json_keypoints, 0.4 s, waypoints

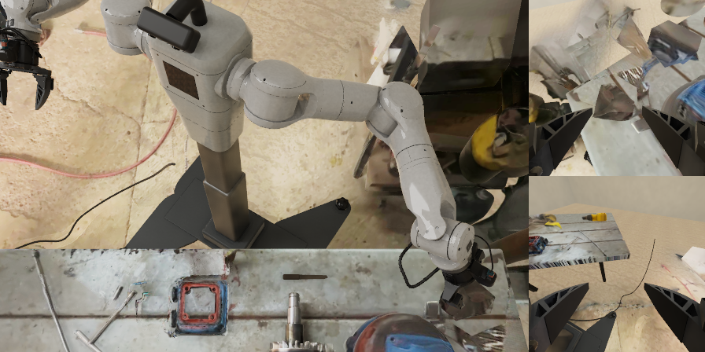R 256 -415 239, 75 30 -59, 39 -92 1, 89. L 56 785 141, -11 53 -84, 99 -1 -13, 88. Camera 515 507 1171, -39 -25 -89, -53 85 0
{"right": {"points": [166.3, -451.7, 309.8, 235.0, -364.7, 238.3, 277.2, -465.5, 239.8]}, "left": {"points": [69.2, 721.4, 241.7, 109.4, 784.7, 133.6, 2.2, 785.3, 148.2]}}

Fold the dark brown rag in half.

{"done": true}
